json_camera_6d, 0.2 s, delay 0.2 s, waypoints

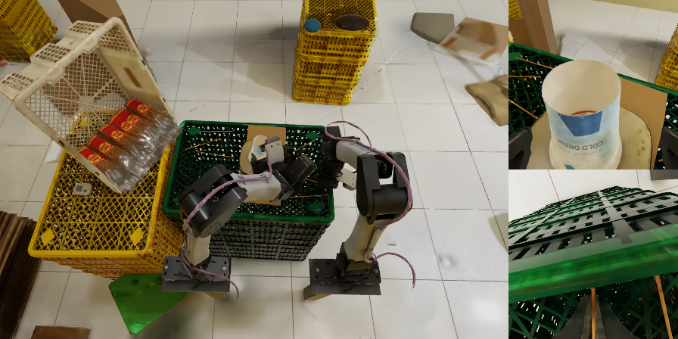R 252 47 1040, 0 46 89, -29 85 -44, 2. L 41 -58 970, -32 -61 73, 94 -33 13, 88. Camera 958, -1 -46 -89
{"right": {"position": [0.252, 0.047, 1.040], "rotation": [0.958, 0.255, -0.134, -0.288, 0.851, -0.438], "gripper": 0.002}, "left": {"position": [0.041, -0.058, 0.970], "rotation": [-0.156, -0.721, -0.675, 0.936, -0.327, 0.132], "gripper": 0.088}}

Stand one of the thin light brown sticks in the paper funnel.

{"right": {"position": [0.250, 0.033, 1.013], "rotation": [0.958, 0.252, -0.135, -0.286, 0.856, -0.431], "gripper": 0.001}, "left": {"position": [-0.005, -0.078, 0.921], "rotation": [-0.297, -0.746, -0.596, 0.871, -0.467, 0.151], "gripper": 0.090}}
